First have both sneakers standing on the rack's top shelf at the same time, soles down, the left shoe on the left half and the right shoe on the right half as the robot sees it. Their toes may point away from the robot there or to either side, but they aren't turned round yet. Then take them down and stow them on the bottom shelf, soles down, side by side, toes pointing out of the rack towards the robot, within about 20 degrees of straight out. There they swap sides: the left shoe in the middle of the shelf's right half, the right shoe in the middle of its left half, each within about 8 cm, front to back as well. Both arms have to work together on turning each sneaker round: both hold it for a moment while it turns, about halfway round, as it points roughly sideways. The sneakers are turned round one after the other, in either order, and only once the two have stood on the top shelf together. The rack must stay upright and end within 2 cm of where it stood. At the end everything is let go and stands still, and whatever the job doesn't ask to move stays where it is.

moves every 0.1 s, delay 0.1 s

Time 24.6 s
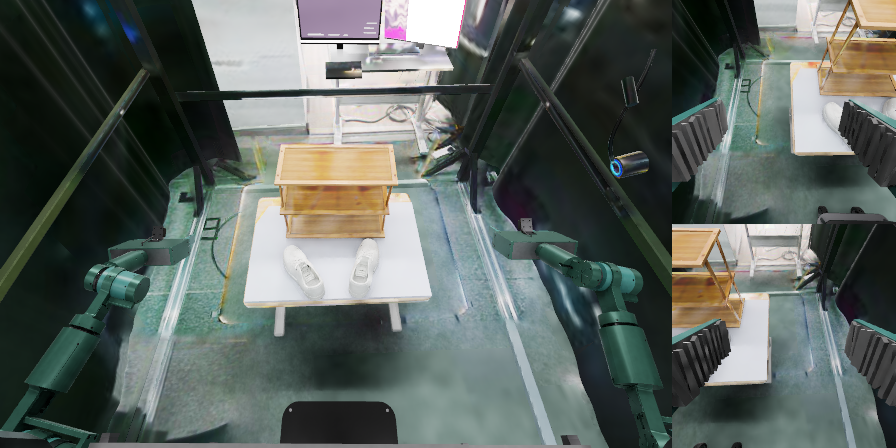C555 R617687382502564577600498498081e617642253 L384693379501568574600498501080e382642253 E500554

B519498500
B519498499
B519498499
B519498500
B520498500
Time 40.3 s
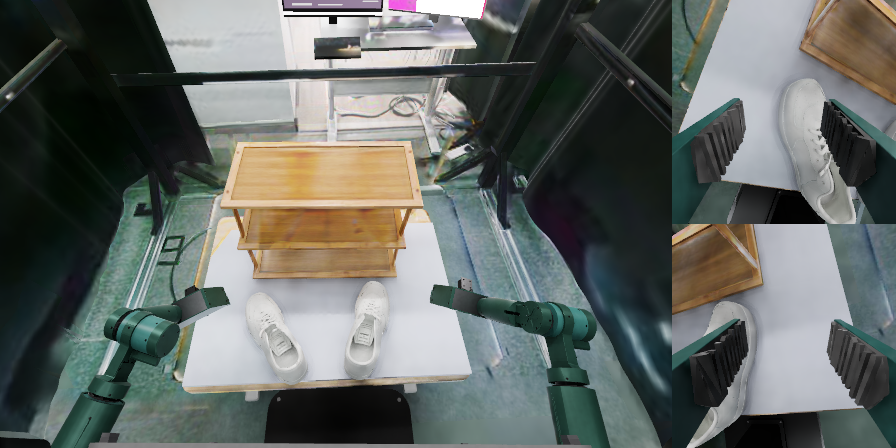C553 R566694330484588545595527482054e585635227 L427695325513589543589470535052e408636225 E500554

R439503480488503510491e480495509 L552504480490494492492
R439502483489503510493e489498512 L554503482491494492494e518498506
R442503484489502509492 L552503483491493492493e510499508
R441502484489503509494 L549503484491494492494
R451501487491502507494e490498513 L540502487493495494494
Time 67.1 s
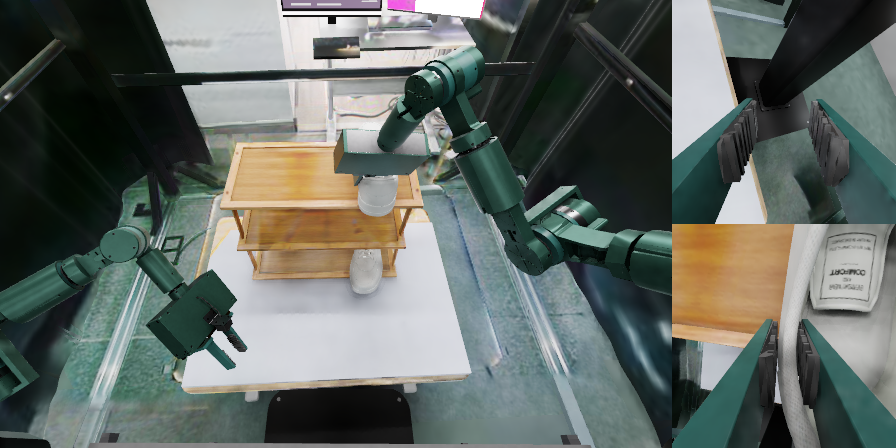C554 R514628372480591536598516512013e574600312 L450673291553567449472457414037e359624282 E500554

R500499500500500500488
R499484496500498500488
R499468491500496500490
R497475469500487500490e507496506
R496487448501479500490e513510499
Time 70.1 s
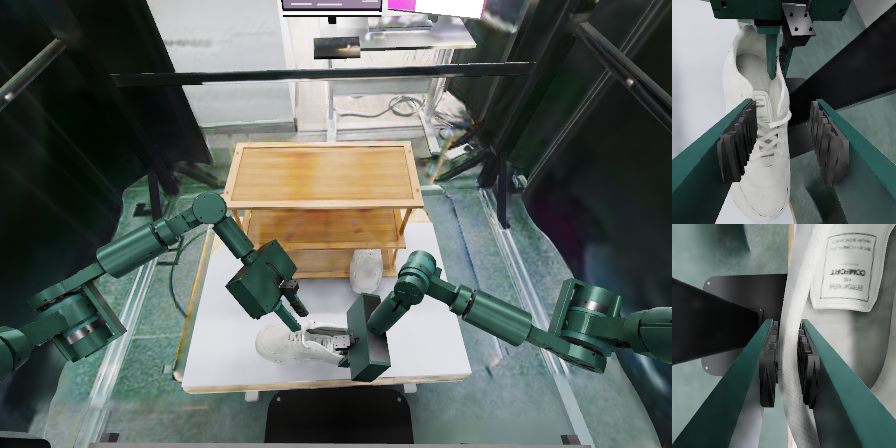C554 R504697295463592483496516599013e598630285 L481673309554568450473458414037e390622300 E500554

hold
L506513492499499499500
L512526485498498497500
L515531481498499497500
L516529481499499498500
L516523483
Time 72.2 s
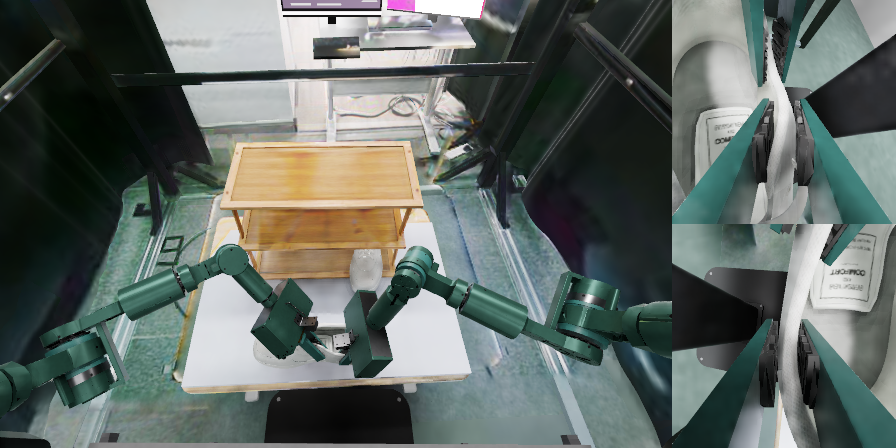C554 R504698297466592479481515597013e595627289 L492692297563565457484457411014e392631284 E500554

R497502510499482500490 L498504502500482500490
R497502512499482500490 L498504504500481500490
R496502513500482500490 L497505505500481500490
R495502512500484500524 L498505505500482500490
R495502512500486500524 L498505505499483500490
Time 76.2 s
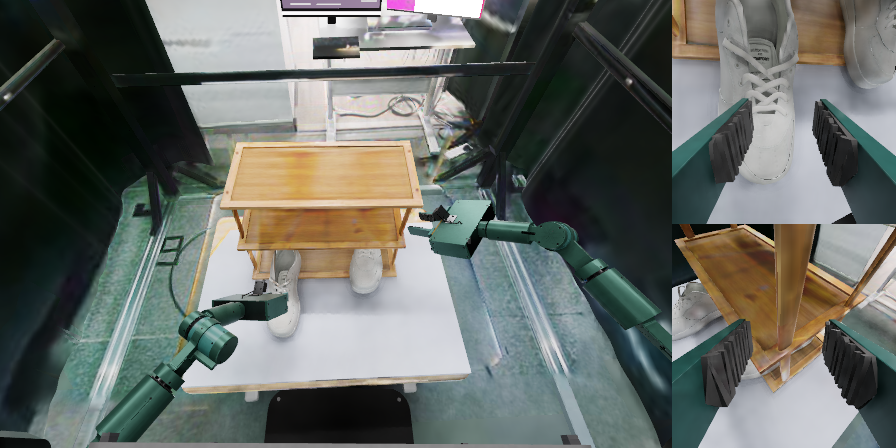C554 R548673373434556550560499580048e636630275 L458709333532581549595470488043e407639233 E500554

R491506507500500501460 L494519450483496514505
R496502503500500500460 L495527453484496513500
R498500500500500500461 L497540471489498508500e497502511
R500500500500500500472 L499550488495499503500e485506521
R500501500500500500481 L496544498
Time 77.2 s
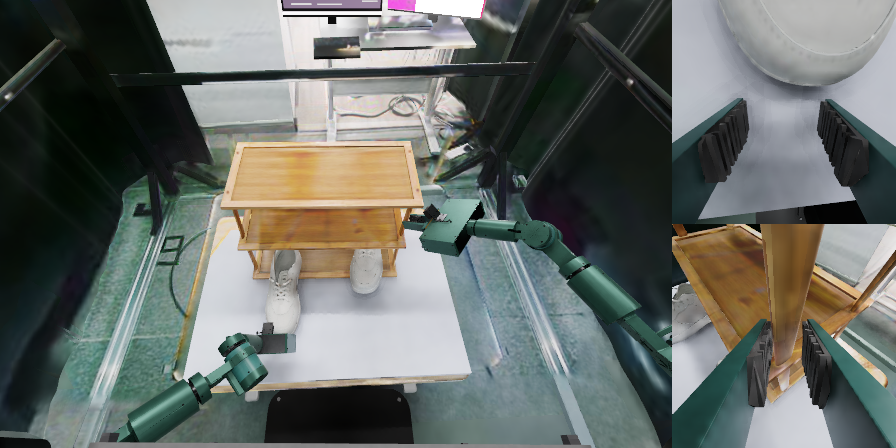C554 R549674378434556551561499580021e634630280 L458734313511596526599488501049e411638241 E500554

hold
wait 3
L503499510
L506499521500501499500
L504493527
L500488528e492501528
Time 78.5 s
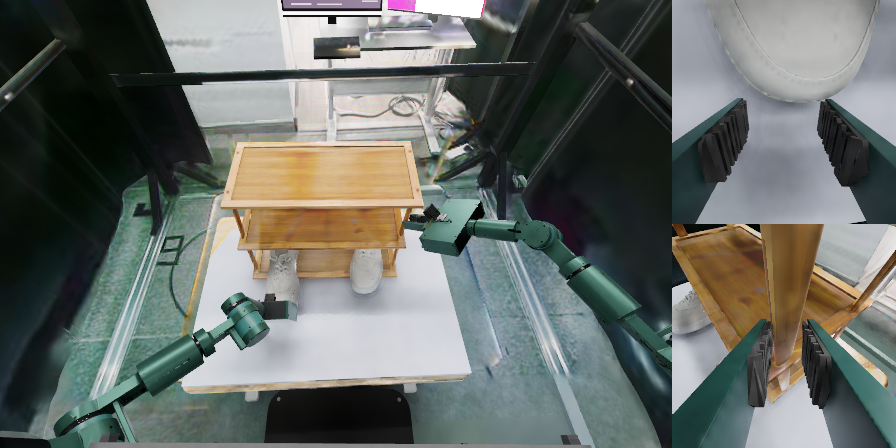C554 R549674378434556551561499579021e634630280 L458727332512596525599487500049e409638259 E500554

L497494535e496494535
L497497535e497492536
L496498535
L498498520
L499499506
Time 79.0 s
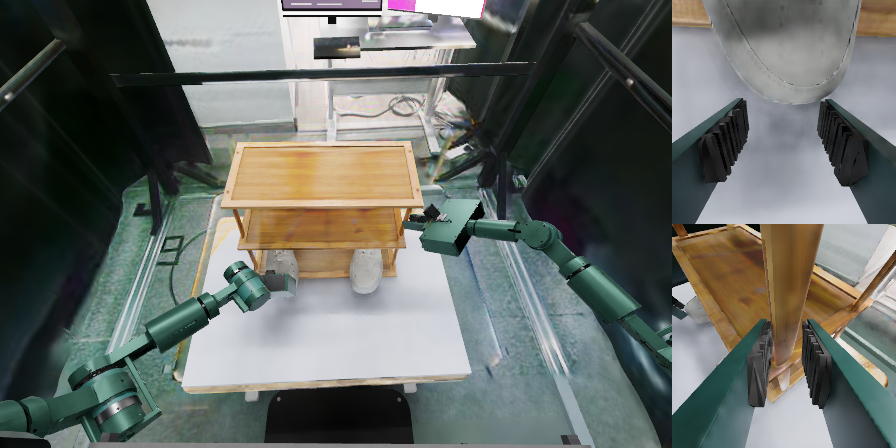C554 R549674378434556551561499579021e634630280 L457724348512596525599487500049e409635273 E500554

L500500501
hold
hold
R500500500500500500517 L499499483500500500517
R501500499500500500517 L499497467500500500517
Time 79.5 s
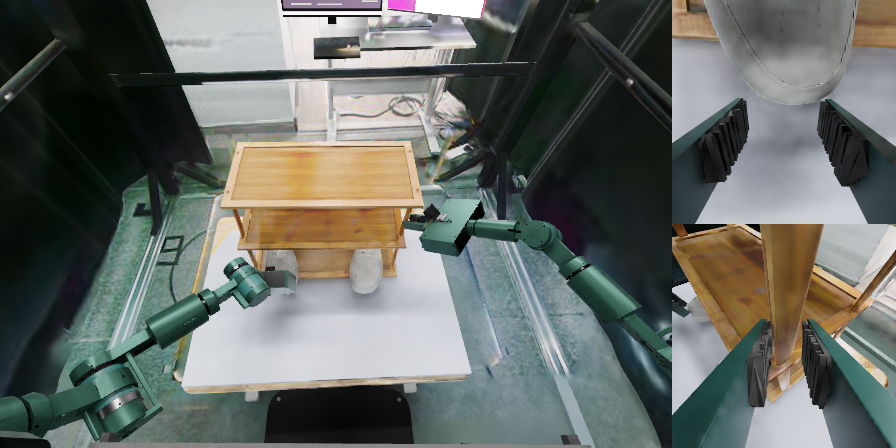C554 R549674378434556551561499579023e635630280 L457723349513595527599487500057e408635271 E500554

R502499499500500500513 L492489455499500501523
R502498499 L487477452499500501514
R510491492500500500513 L480467461499500500507
R519485485500500500513 L476461471e472504475
R530479478500500500527 L478467481e477502485
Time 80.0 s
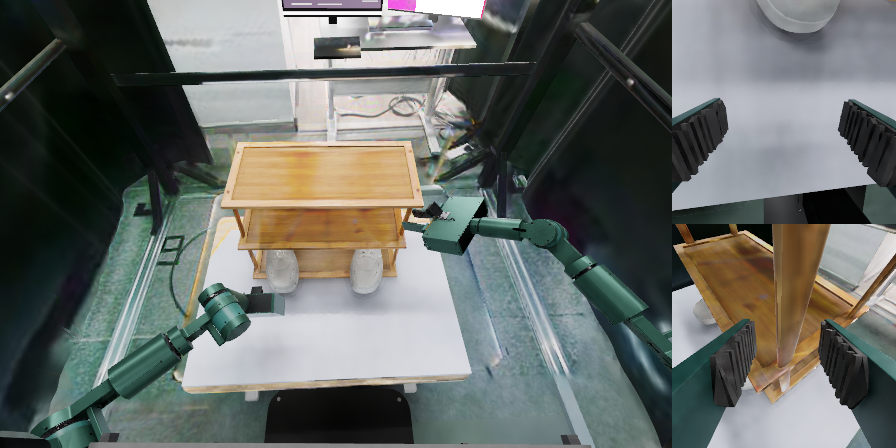C554 R550669376433554551560499580046e638629278 L451711329513596526599487500080e400639255 E500554

R536473473500500500521 L484475486
R532477477500500499523 L492488492
R525483481500500499512 L498498497
R513492490
R504499497
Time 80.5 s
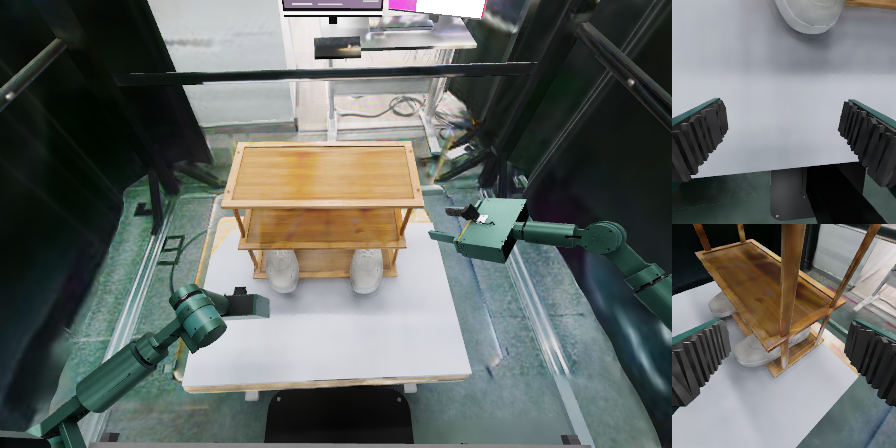C554 R565658366434554551560498580080e655624271 L446703324513596526599487500080e394640251 E500554

hold
hold
hold
hold
hold
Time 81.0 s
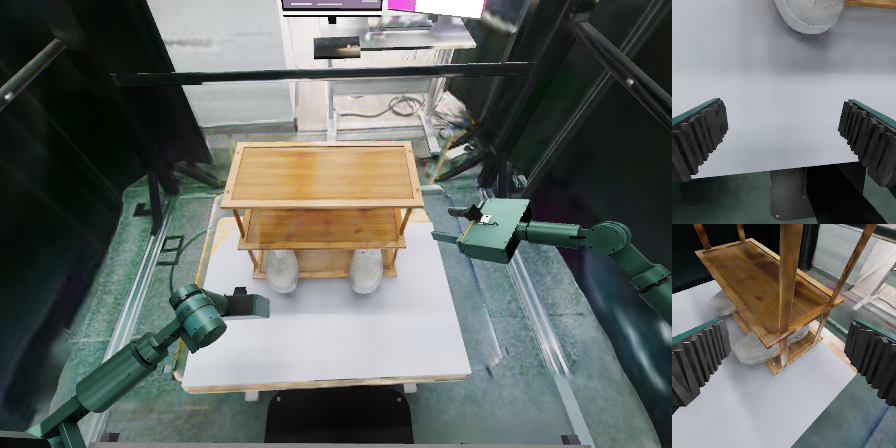C554 R565658365434555551560498580080e656623270 L446703324513596526599487500080e394640251 E500554

hold
hold
hold
hold
hold
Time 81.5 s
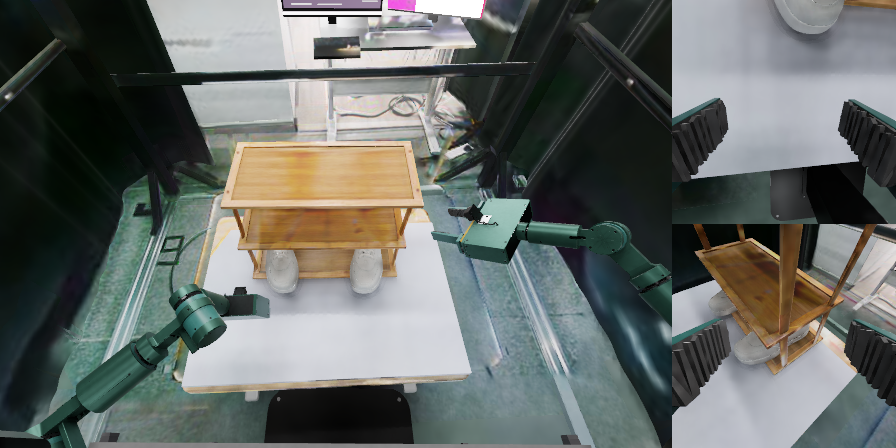C554 R565658365434555551560498580080e656623270 L446703324513596526599487500080e394640251 E500554

hold
hold
hold
hold
hold
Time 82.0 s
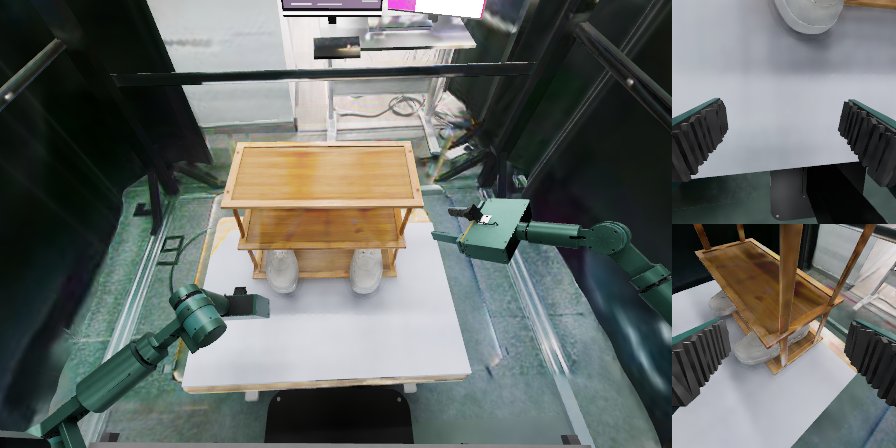C554 R565658365434555551560498580080e656623270 L446703324513596526599487500080e394640251 E500554

done
